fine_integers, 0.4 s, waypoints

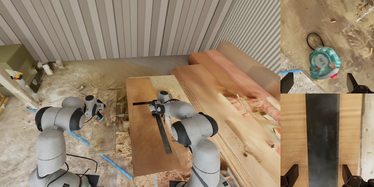R 599 -214 61, -5 1 -100, 20 -98 -2, 75. L 599 424 15, 11 7 -99, -58 -81 -12, 88. Camera -49 -44 1112, 68 2 -74, 6 -100 2
59938,-21357,6145,-31074,-3167,803,7490,59858,42414,1494,-28943,9347,-1331,8840

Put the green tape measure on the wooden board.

60298,-22382,11239,-31039,-3480,813,7480,62102,41130,-1401,-28966,9360,-1348,8800
